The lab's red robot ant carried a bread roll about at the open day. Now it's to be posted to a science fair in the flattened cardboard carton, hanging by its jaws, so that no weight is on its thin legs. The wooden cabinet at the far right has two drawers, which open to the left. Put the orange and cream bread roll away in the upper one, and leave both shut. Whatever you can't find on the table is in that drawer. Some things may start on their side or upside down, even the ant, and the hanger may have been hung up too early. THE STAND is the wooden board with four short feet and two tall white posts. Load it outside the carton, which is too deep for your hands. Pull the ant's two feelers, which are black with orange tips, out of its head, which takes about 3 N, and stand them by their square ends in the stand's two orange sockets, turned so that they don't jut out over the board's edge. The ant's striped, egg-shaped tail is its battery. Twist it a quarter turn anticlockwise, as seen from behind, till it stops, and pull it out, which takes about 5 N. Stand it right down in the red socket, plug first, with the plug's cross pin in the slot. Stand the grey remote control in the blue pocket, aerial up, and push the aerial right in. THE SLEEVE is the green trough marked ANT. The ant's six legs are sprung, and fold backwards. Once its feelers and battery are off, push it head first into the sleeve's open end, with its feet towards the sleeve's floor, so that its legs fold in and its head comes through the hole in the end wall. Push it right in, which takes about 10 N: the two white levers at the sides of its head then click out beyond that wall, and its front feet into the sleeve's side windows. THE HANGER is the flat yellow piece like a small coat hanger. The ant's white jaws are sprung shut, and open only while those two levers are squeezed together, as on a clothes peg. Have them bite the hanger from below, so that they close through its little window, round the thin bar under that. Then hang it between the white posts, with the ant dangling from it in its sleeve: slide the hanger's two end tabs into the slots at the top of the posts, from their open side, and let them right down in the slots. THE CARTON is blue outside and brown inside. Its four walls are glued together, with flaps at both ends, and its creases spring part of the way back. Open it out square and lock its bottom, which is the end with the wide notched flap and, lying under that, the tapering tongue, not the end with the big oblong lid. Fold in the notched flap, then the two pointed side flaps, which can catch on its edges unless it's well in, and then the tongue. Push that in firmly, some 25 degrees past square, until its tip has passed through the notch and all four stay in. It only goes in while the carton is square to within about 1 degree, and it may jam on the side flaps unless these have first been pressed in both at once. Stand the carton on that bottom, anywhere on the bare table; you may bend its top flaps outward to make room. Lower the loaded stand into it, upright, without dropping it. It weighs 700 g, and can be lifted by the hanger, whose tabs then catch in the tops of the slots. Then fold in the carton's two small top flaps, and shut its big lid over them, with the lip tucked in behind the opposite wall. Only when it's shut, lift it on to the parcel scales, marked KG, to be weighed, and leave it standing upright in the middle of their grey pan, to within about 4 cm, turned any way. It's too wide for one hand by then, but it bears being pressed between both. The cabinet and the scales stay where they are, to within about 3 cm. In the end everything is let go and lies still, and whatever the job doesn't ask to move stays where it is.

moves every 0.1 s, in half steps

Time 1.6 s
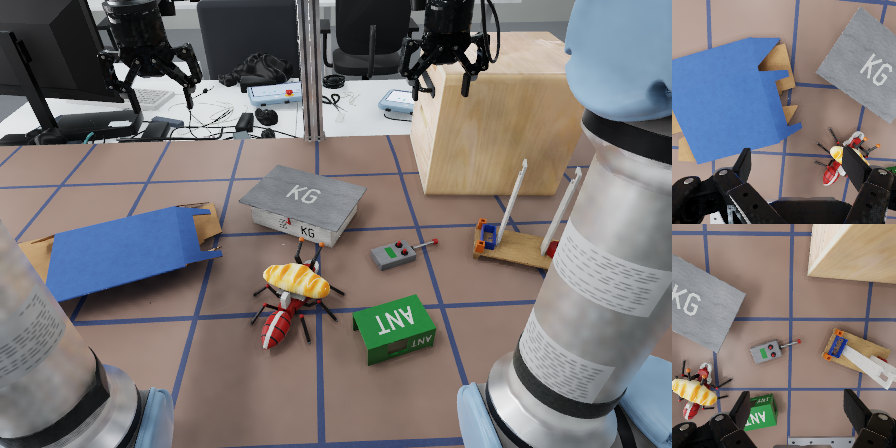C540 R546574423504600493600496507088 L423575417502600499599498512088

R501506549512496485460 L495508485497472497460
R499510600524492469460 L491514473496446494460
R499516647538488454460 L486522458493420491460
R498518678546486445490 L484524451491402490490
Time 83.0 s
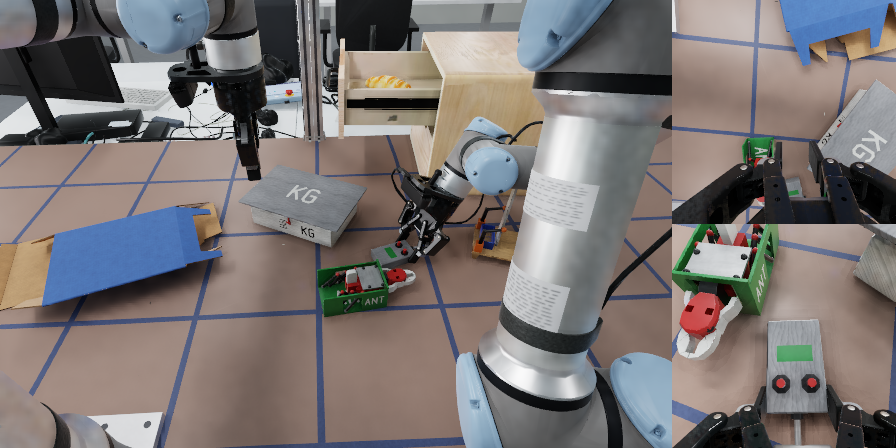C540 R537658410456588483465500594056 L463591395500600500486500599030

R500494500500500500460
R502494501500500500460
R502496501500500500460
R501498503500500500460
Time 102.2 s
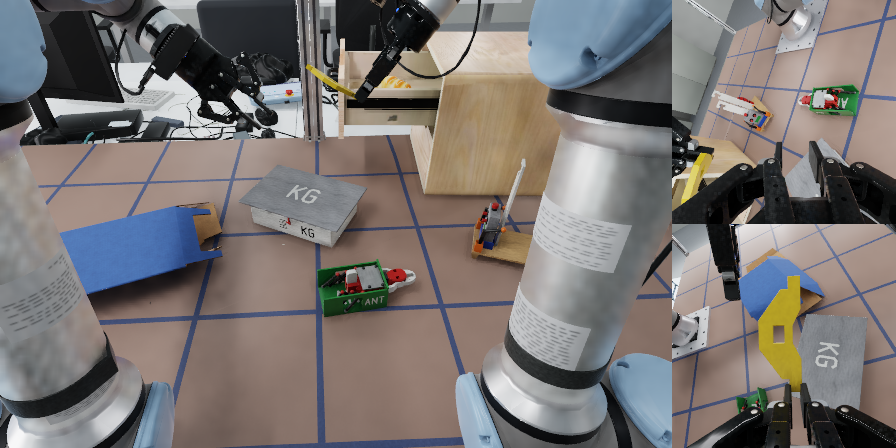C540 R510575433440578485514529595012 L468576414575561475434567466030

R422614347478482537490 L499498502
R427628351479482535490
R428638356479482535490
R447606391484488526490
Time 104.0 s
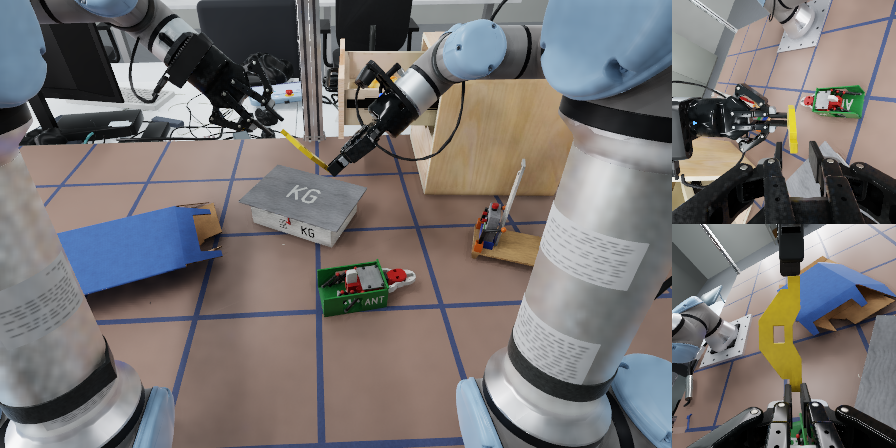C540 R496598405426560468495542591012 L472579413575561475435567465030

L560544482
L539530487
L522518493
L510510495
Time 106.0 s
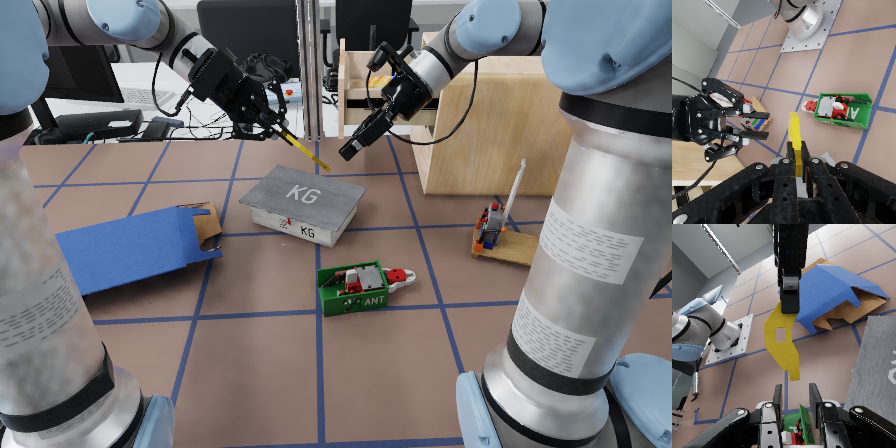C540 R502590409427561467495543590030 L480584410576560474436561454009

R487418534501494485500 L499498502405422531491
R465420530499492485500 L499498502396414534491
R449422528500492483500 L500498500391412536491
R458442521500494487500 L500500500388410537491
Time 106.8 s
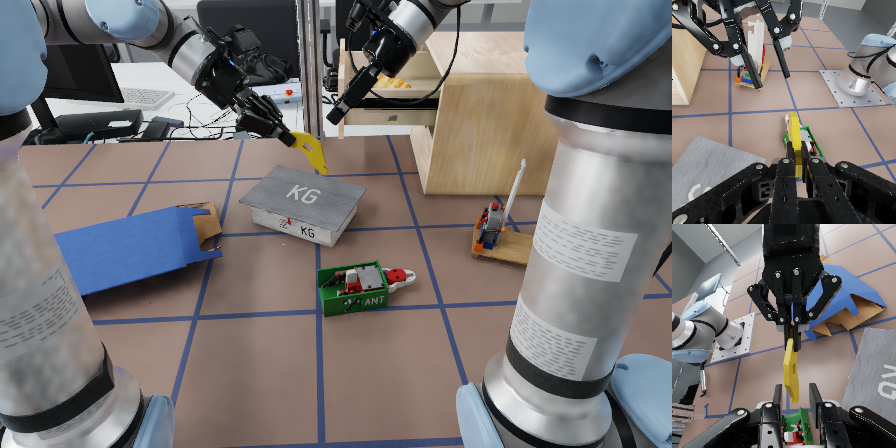C540 R497577414434567465495543590030 L479584411576561475483482403009

L502498501442452519491
L502498501466472511491
L502498501483486505491
L502498501493494502491
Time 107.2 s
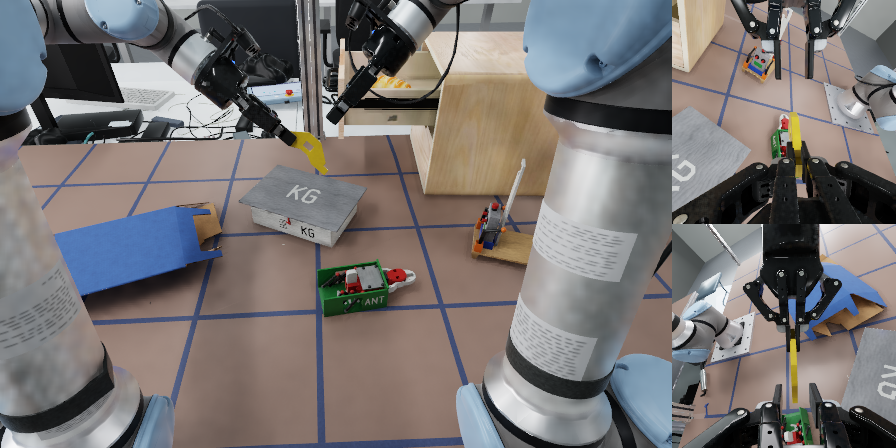C540 R496577414434567465495543590030 L479584411576561476504458409009

hold
hold
hold
hold
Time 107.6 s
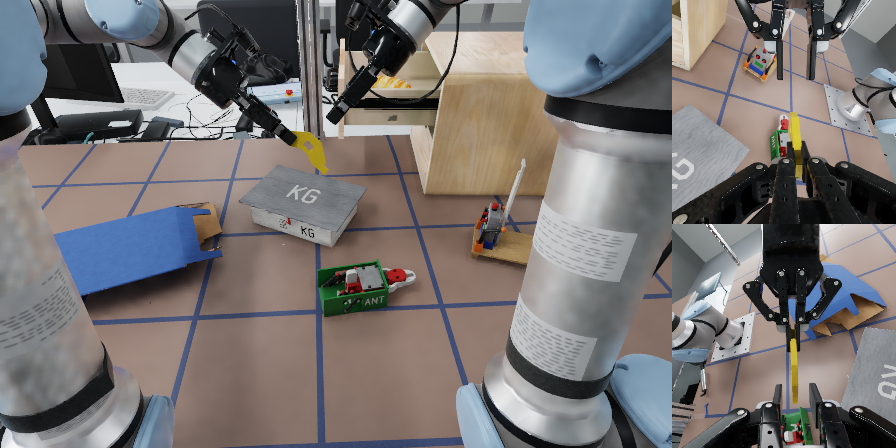C540 R496577414435567465495543590030 L479584411576561476506457410009

R476522489501498498500
R453544478
R442554472
R441558470
R455542477
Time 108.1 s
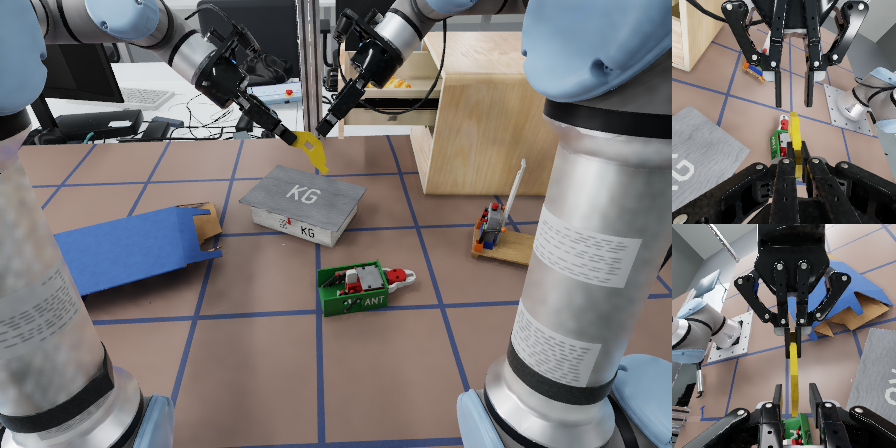C540 R492582412435568465495542590030 L480584411576561476505458410009

R471528485
R484516492
R491508495
R494504498500498500470
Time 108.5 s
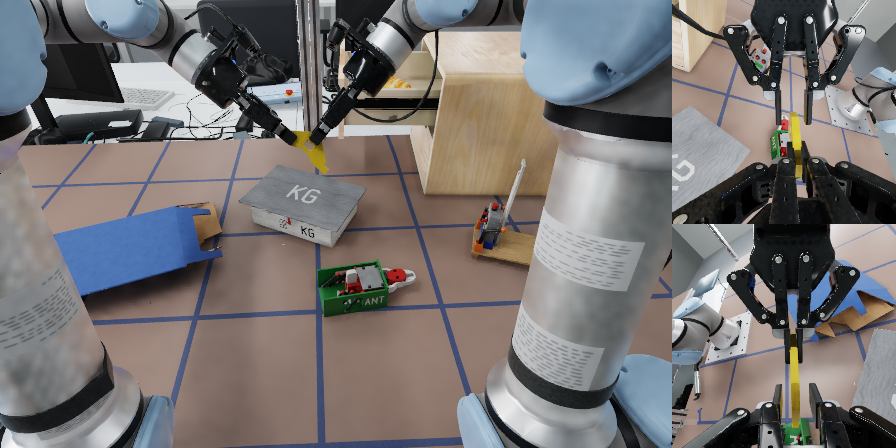C540 R488585410435568464495542590030 L480584411576561476505458409009

R496502499500498500470
R498500499500498500470
hold
R500498500500500500482
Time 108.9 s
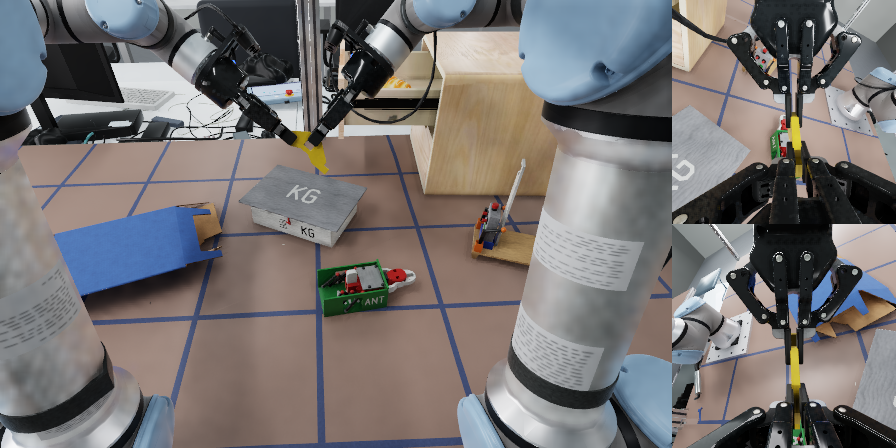C540 R488585410436567464494543590008 L480584411576561476505458410009

R500498500500500500491
R500498500500500500492
R500498500500500500492 L500500500500500500525
L500500500500500500525
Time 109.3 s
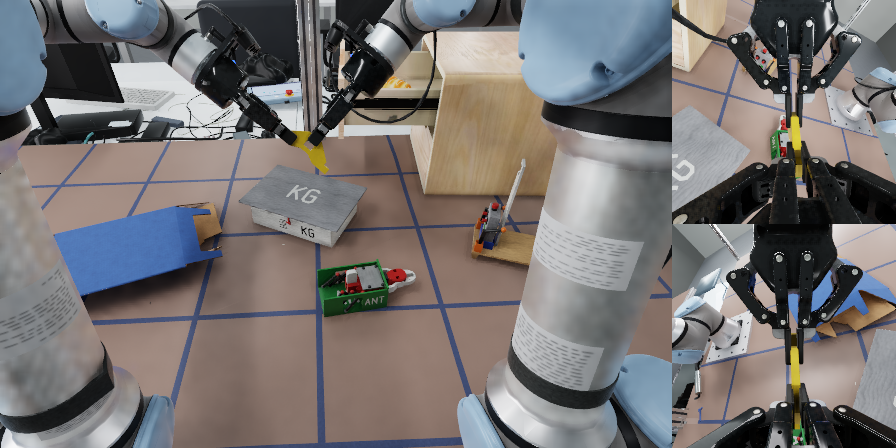C540 R488585410436568464494543590008 L480584411576561476505458410009

L500500500500500500525
L500502500500500500525
L459468513500500500520
L420436526500500500505
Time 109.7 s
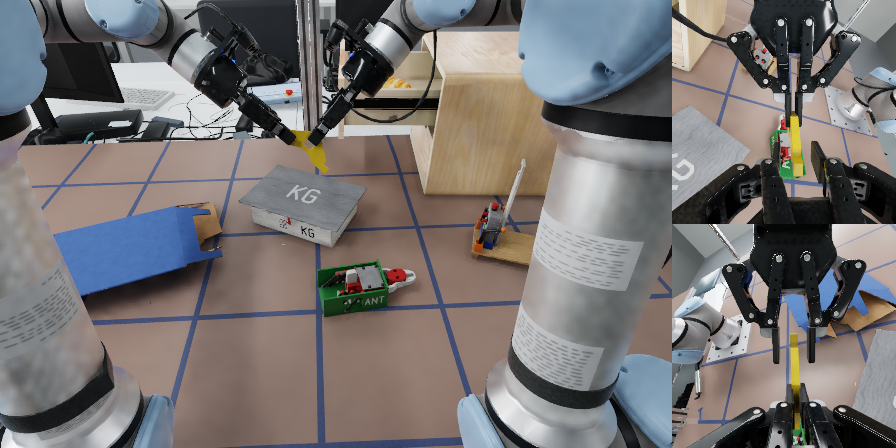C540 R488585410436568464494543590008 L478583411576561476505458410034

R532490535 L427448520503500510538
R563480570 L449470507506502519538
R594472603 L510528480512502532538
R614468625502502501492 L562574459516504544538
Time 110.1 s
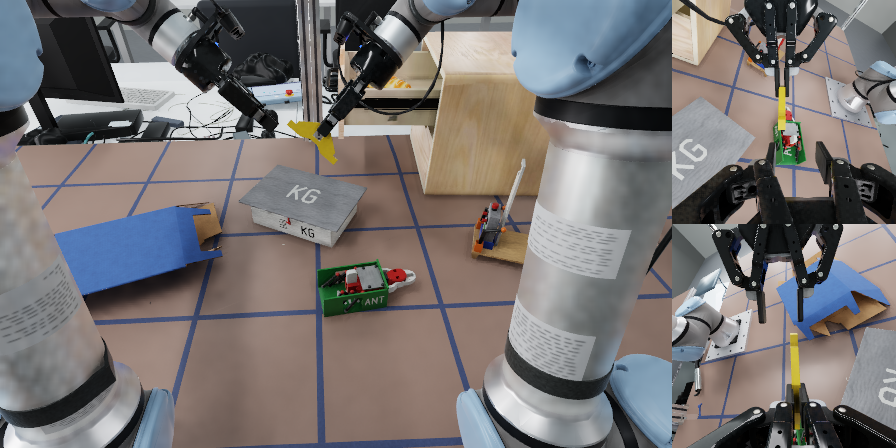C540 R494583417436567464494543590008 L472580412571566477507460409050

R625464636 L603610442519504552529
R630462640 L628632432522504557514
R601472608 L640642428523504560500
R571482573 L645646426523504560500
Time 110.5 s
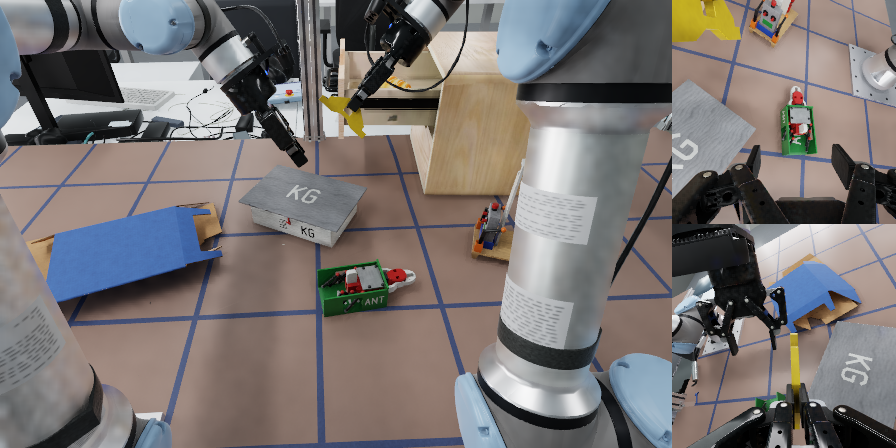C540 R506579431435567465494542591008 L484592406556581480513468406072

R542490541 L647648425525504560500
R522496521 L648650423523504560500
R510500508 L648652423525504560500
L648652423523504560500
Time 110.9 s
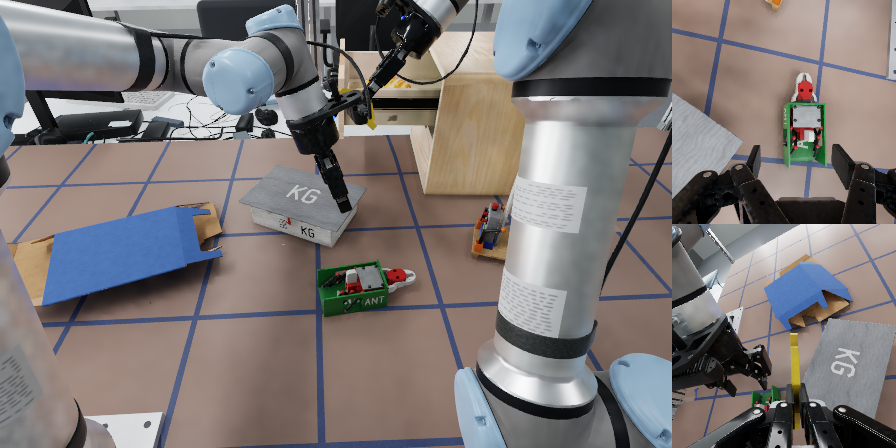C540 R512577437435567465494542591008 L504612395530595488517483403072

R495502496 L648652423525506560500
R492502493 L650650423525506560500
R492502493 L613612442519504546500
R492502493 L579576459512502530500
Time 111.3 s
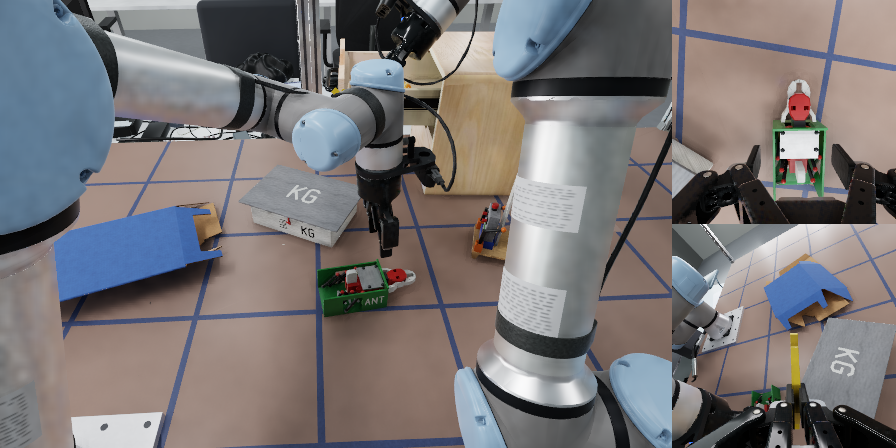C540 R512578437435568465494542591008 L520629387506600497518496402072

R494500493 L545544476509502516500
R497498497 L524522488504500508500
L511512493
L505506498
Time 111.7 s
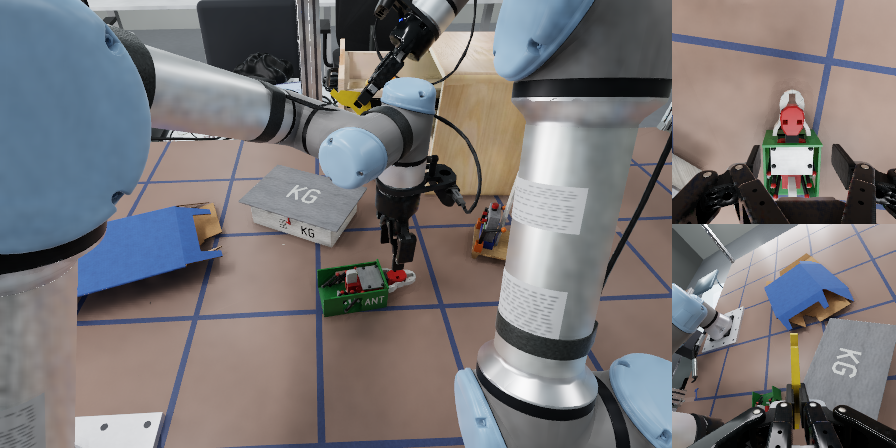C540 R511578436435568465494542591008 L524633385501600499518499402072

L503504499
hold
hold
hold
hold
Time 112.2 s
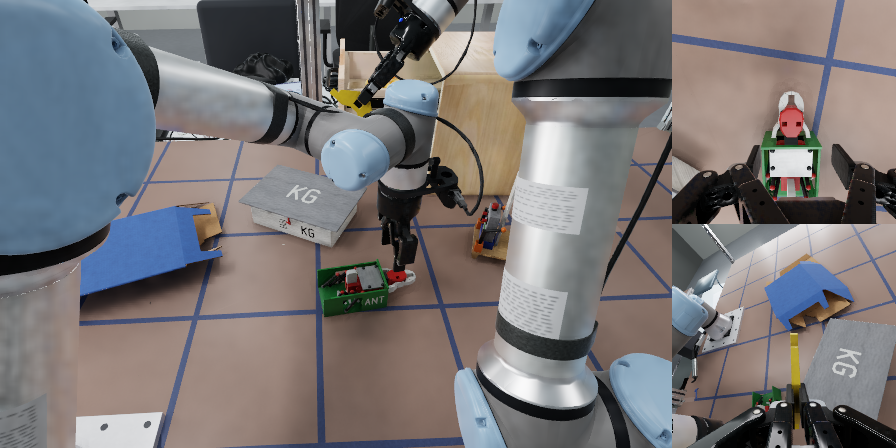C540 R511578436435568465494542591008 L525634384501600499518499402072

hold
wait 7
L500542500502502501494
L499584502502502501494
L501598503502502501494
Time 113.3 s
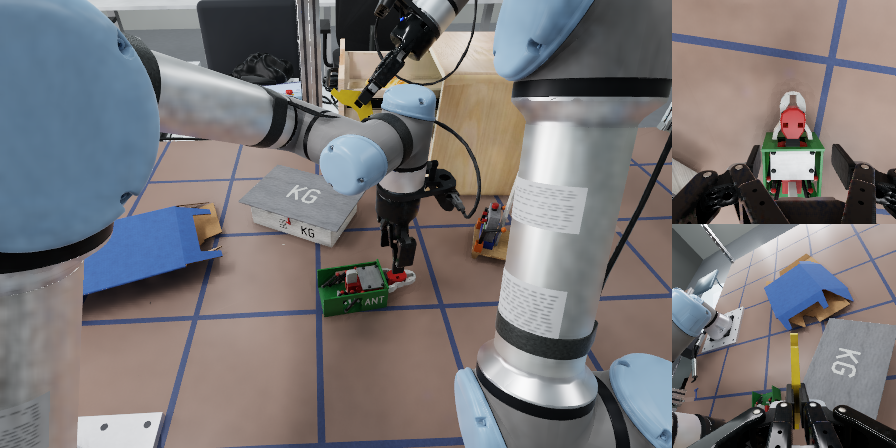C540 R512578436435568465494542591008 L525637385501600500518499402070

L500602500
L501592498
L501584498
L501562498
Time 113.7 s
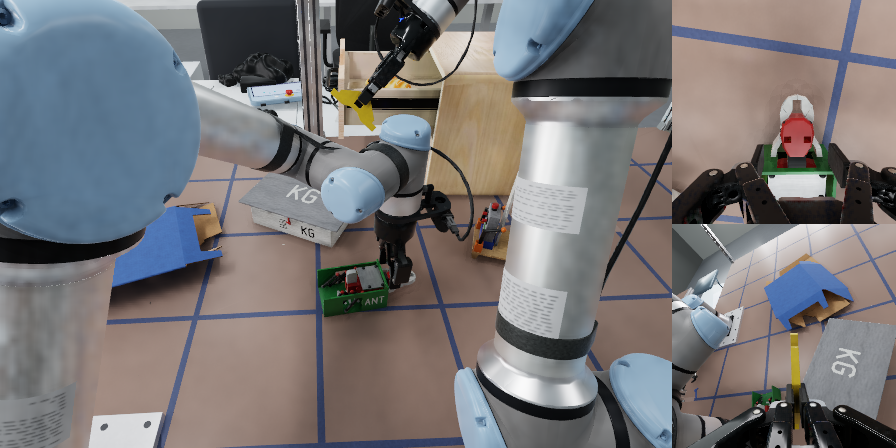C540 R512578436435568465494542591008 L525648385501600500517500402066

L501542498
L501526498
L501514498
L501508498500500500460
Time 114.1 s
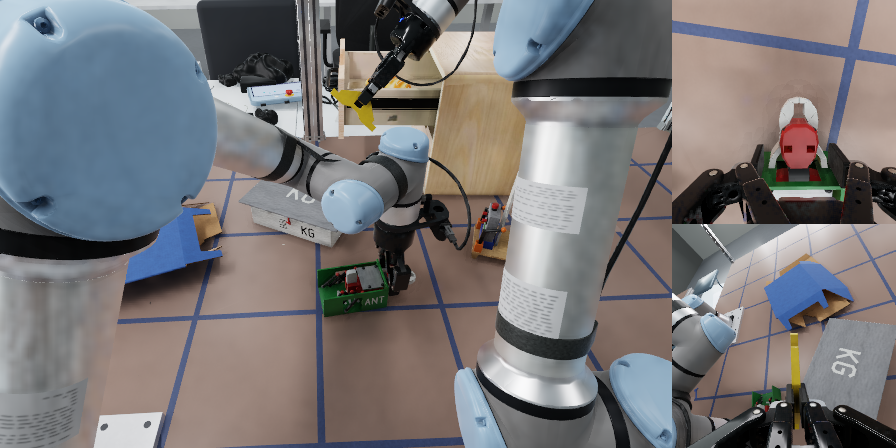C540 R512578436435568465494542591008 L525652385501600500517500402066

L501502498500500500460
L501498498500500500460
hold
L500496500500500500460
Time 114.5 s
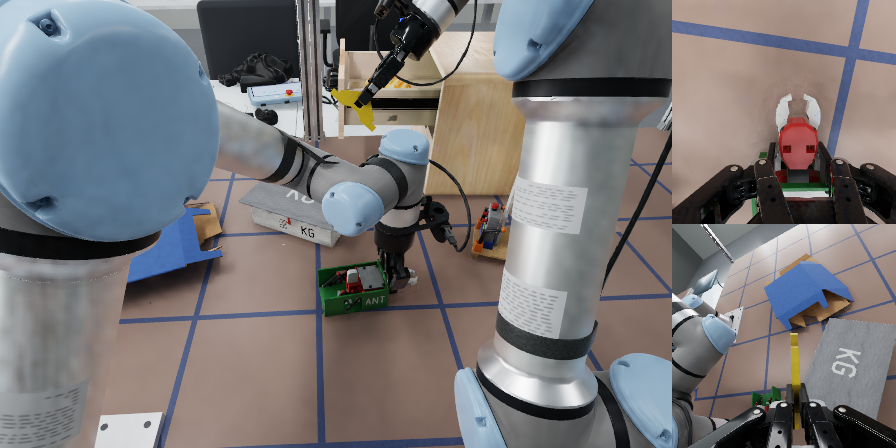C540 R512578436435568465494542591008 L525653385501600500517500401042

L500496500500500500460
L499496502500500500463
L499496502500500500463
L501496503500500500463
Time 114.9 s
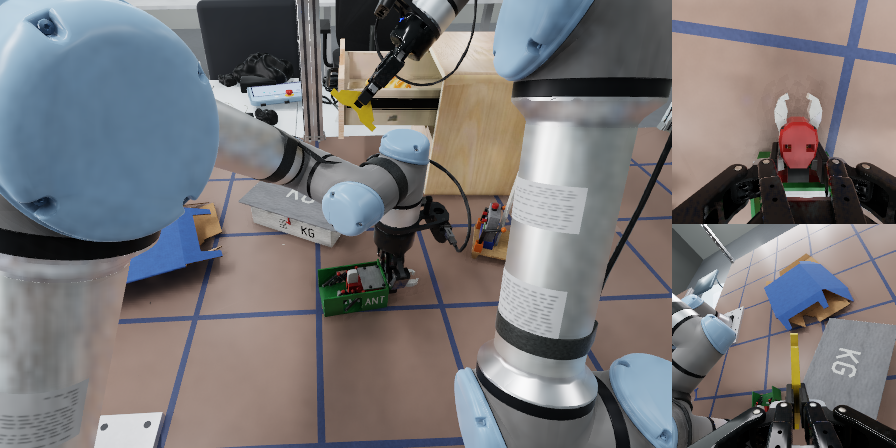C540 R512578436435568465494542591008 L525653384500600500517500401037

L501496503
L501498503
hold
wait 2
L494450500503500482490
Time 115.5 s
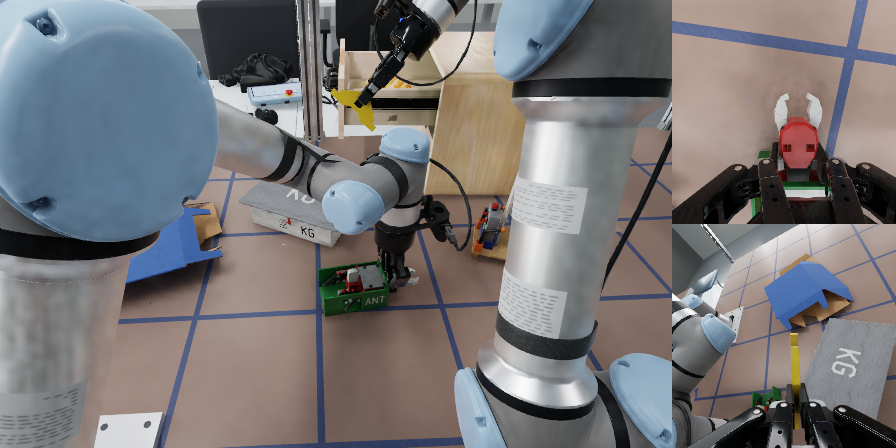C540 R512578436435568465494542591008 L525652385501600500517500401037

L485400499506500466490
L474356495506502449490
L469328493508502437490
L458338487501512428490
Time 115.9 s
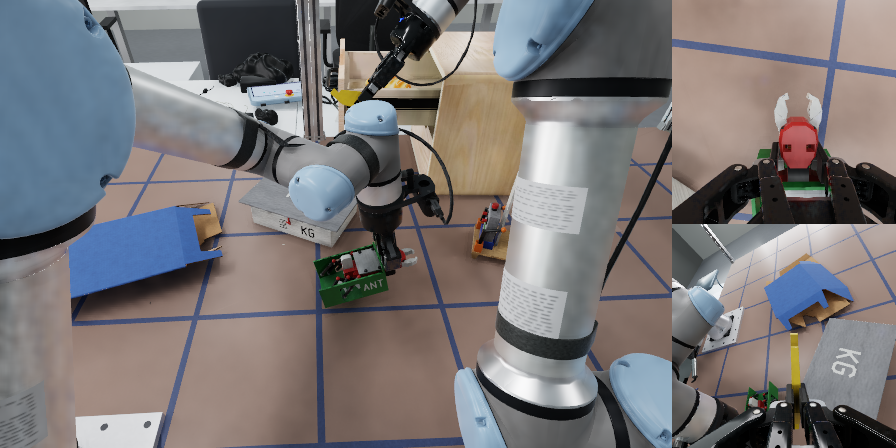C540 R512578436435568465494542591008 L522637385519598502517499401037

L449358483494522423490
L440394478486536422490
L434422476480544422490
R487506472513472500492 L429450474474554420490
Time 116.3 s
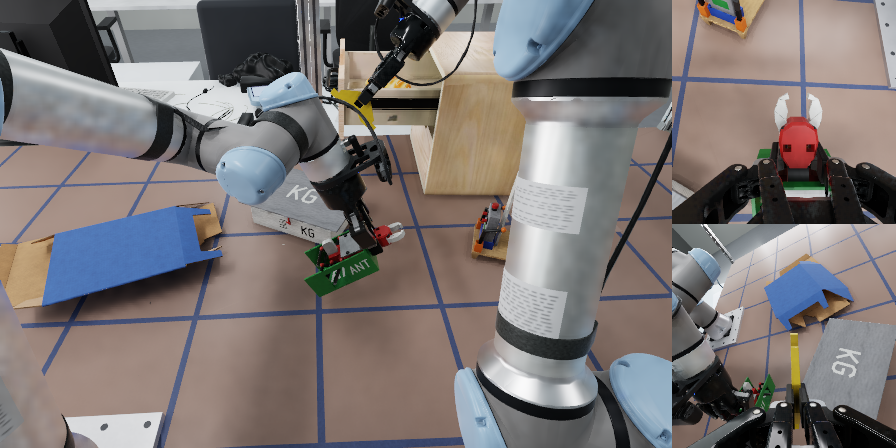C540 R512578436435567465494542591008 L517624383545589495505492400037

R474512443527446502492 L423466471470562419490
R462518418538420501492 L419476472467566417490
R456520400547404500492 L414480472466568415490
R452522393551396502492 L414482474464568414490
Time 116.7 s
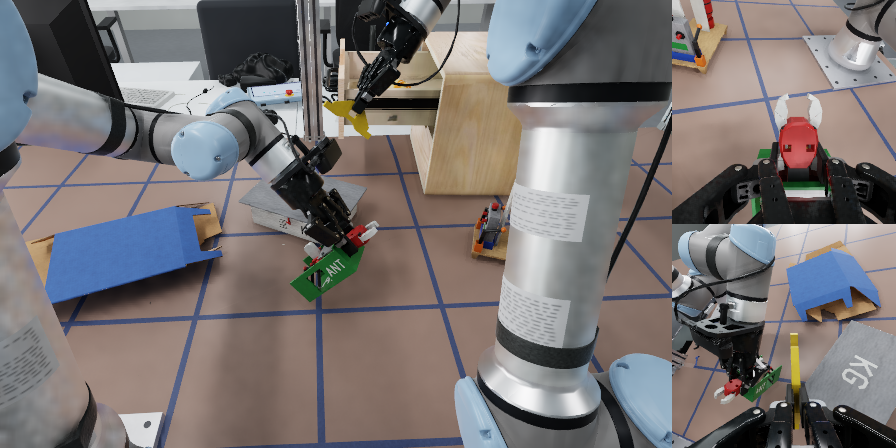C540 R508579429444572459473531591008 L507621379566569470474483405037

R452524388552392502492 L409482475462570411490
R451526386554390503492 L406482472459574408490
R451526386554390503492 L400480469457576403490
R450526388555388501491 L394478469457580399490
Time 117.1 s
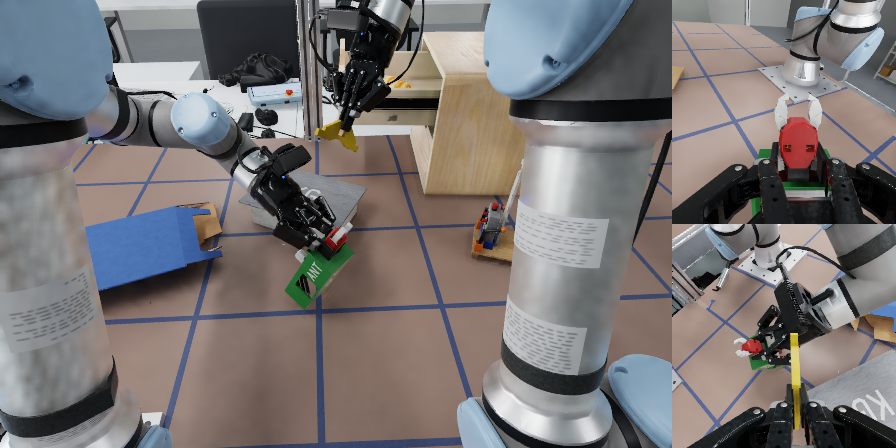C540 R502582416463581455435512575008 L498620377570544444446482418037

R450528388555388501492 L388476467453584395490
R450528388555388501492 L409476475462566413490
R449528389555388501491 L432476483469548433490
R449526389555388501492 L454480492479530454490
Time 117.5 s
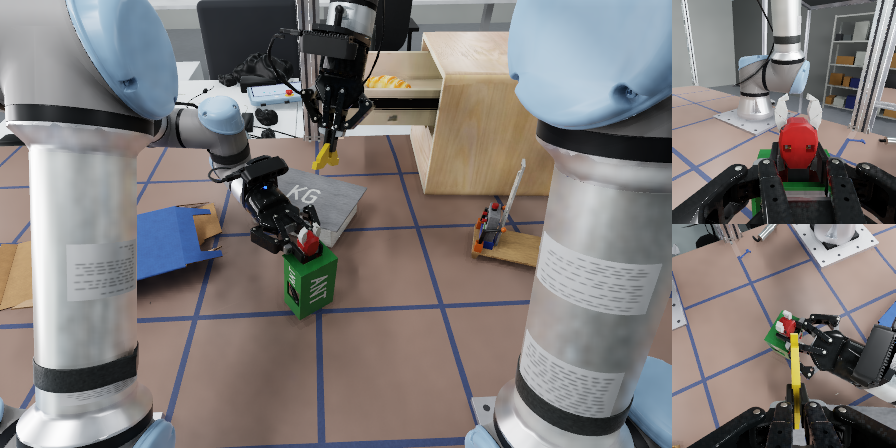C540 R496585402482591462408498538008 L488619373560512421421495440037

R449526389555390501492 L475488497486516474490
R447526389555390501492 L487494500492508486490
R447526389555390501492 L494498500496504494490
R447526391555390501491
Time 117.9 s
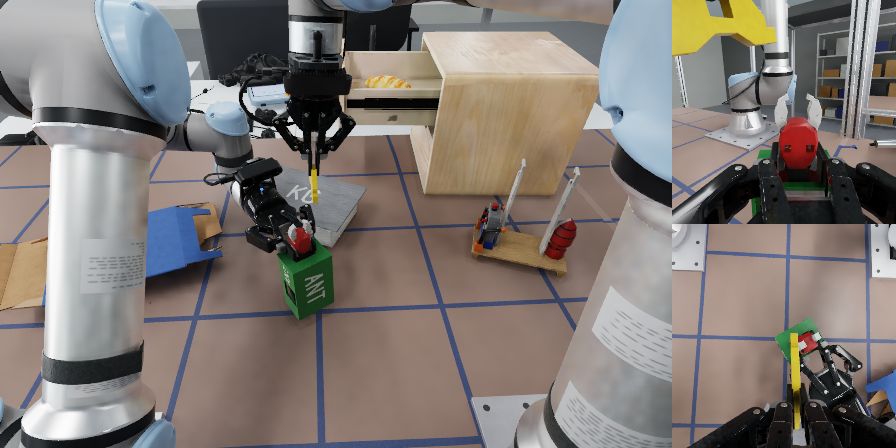C540 R489588387496598482401494486008 L485617373555501416416501445037

R447524391555388501491
R460518417542416503491
R474512443527442502492
R486508469517468500491
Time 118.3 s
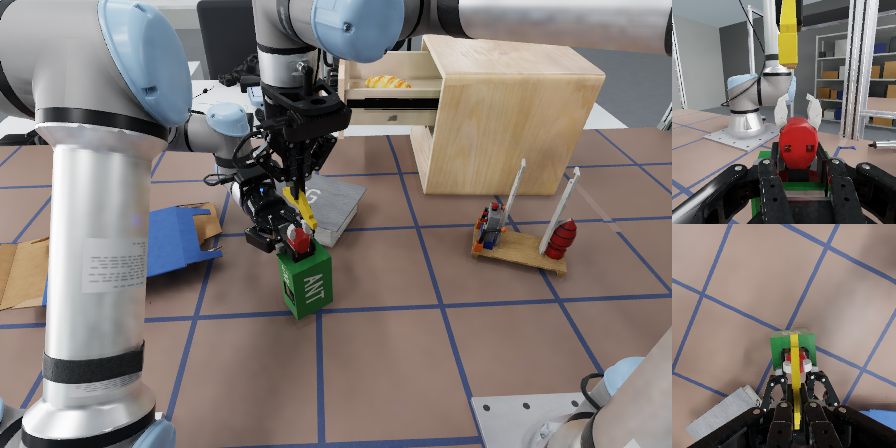C540 R483591377499600499414499450008 L484617373555500416416501445037

R493506485509484499492
R498504493504492500492
R499502497
hold
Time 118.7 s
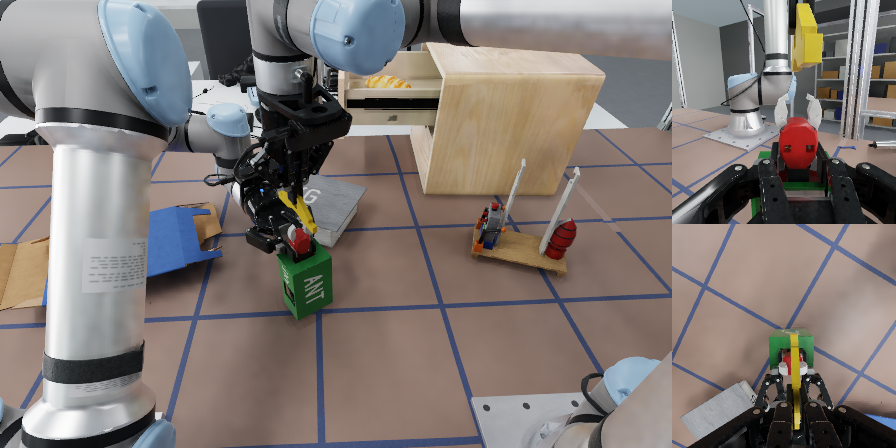C540 R483591375499600502416500445008 L485617373555500416416500445037

hold
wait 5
R500512500
R500526500
R500538500
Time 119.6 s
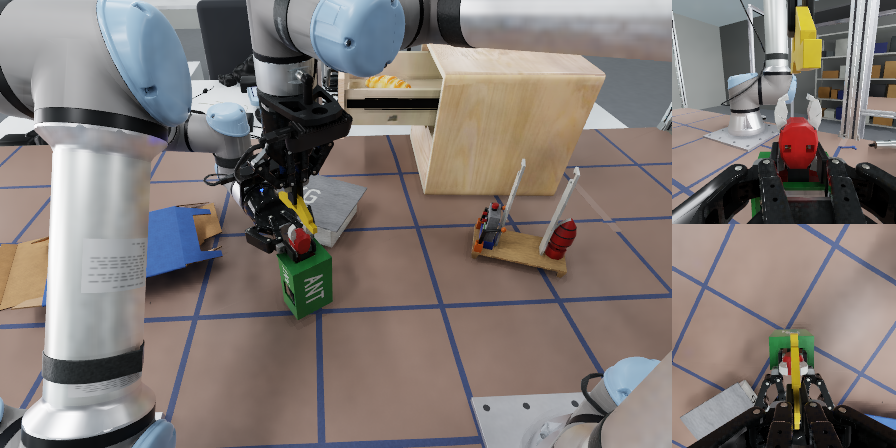C540 R483592375499600502416500445008 L485617373555500416416501445037

R502546501500502500492
R502548501
R500548500
R501548498
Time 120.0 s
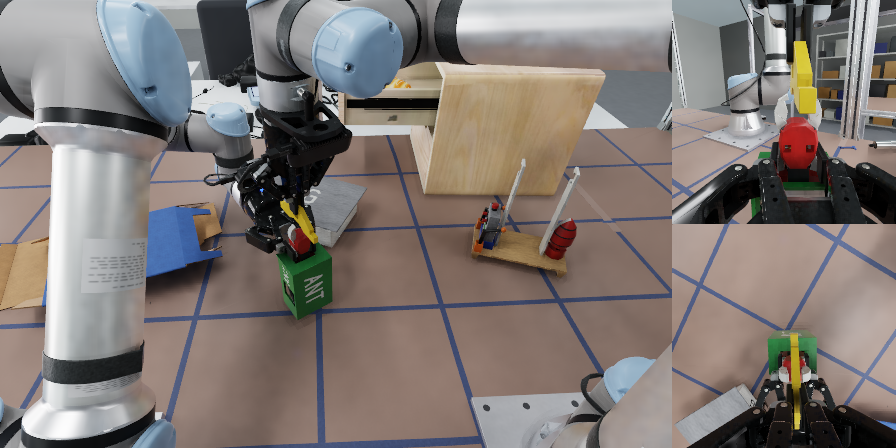C540 R483597375499600502416500446008 L485617373555500416416501445037

R501546498
R501536498
R501524498
R500516500
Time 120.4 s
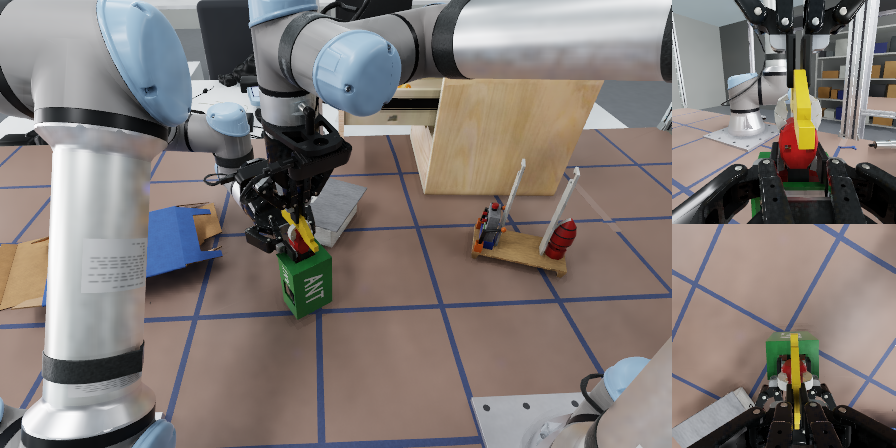C540 R483601375499600502416500446008 L485617373555500416416501445037

R500508500
R500506500 L500500500500500500533
R501504498 L500500500500500500533
L500500500500500500533
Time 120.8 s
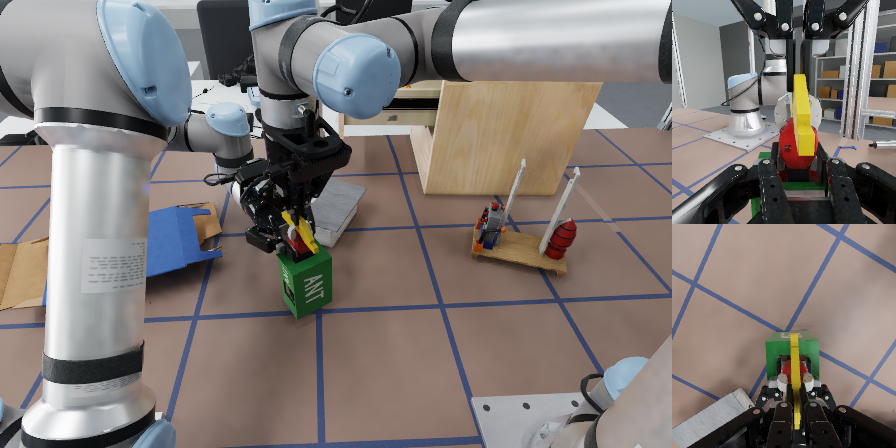C540 R483602375499600502416500446008 L485617373555500416416501445037

L500500500500500500533
L500500500500500500532
L500500500500500500517
hold
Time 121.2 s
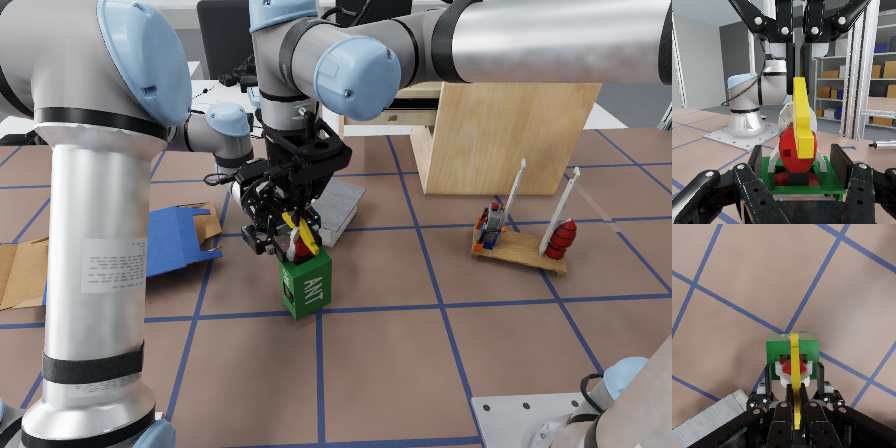C540 R483603375499600502416500446008 L485617373555500416416501445070

hold
hold
hold
hold
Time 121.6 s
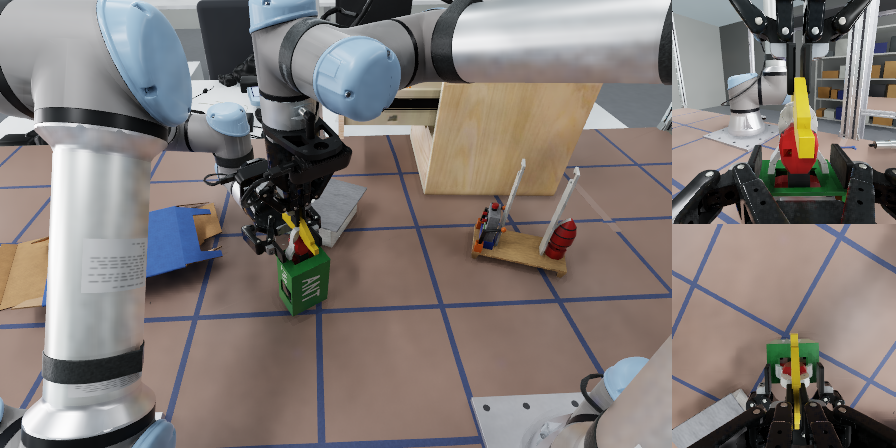C540 R483603375499600502416500446008 L485617373555500416416501445070

hold
hold
hold
hold
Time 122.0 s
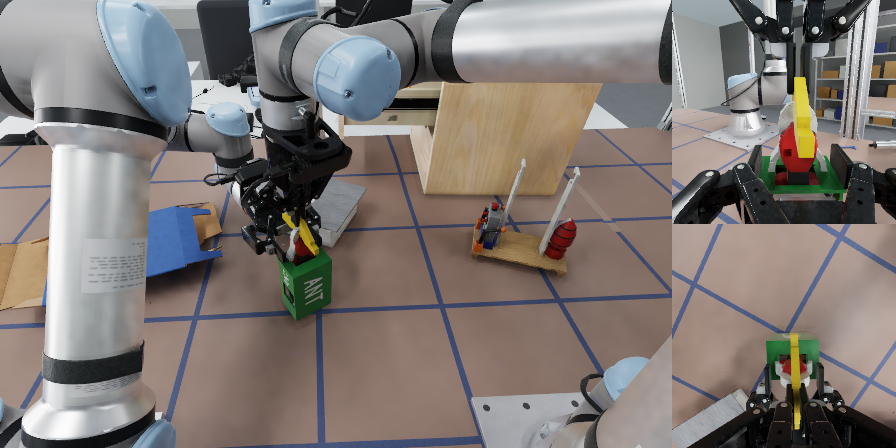C540 R483603375499600502416500446008 L485617373555500416416501445070

hold
hold
hold
hold
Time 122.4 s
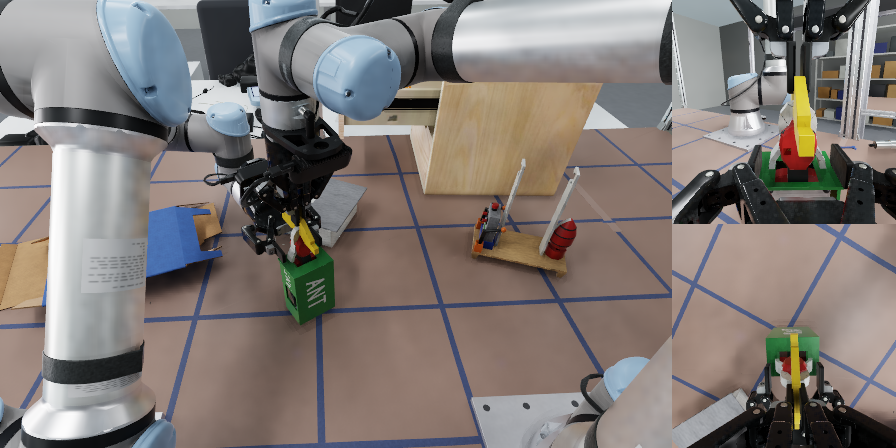C540 R483602375499600502416500446008 L485617373555500416416501445070

hold
hold
hold
hold
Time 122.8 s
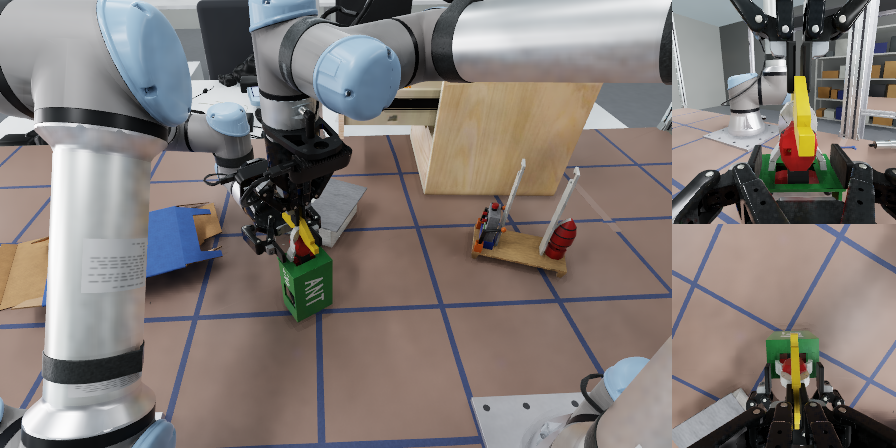C540 R483602375499600502416500446008 L485617373555500416416501445070

hold
hold
hold
hold
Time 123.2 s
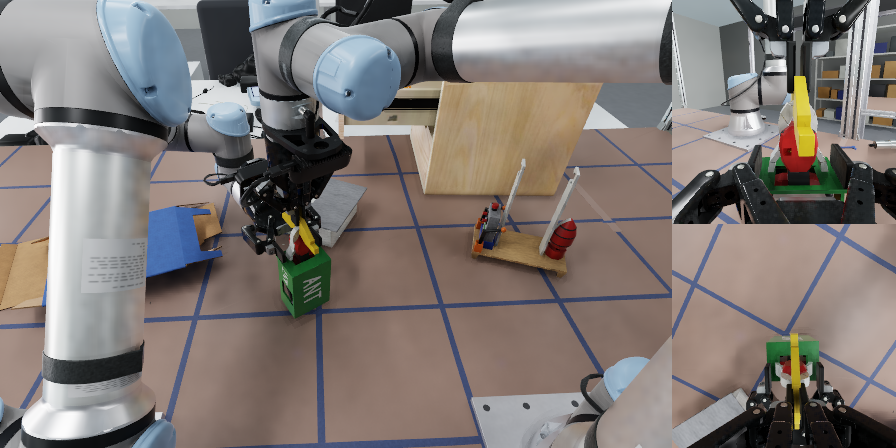C540 R483602375499600502416500446008 L485617373555500416416501445070

hold
hold
hold
hold
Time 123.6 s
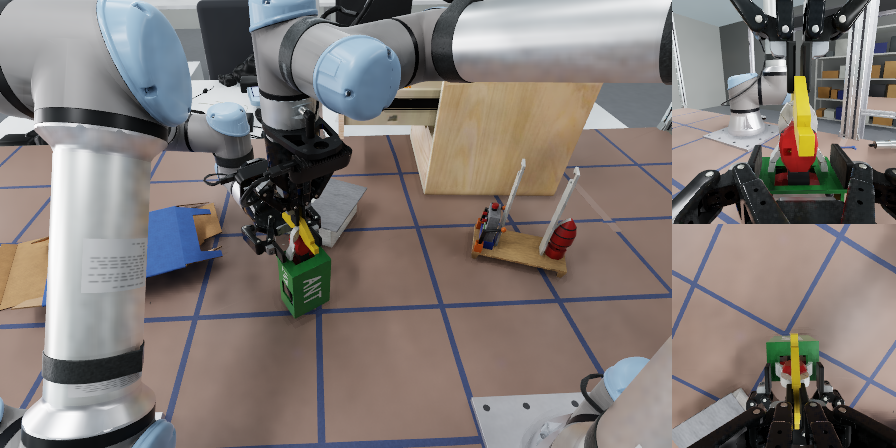C540 R483602375499600502416500446008 L485617373555500416416501445070

hold
hold
hold
hold
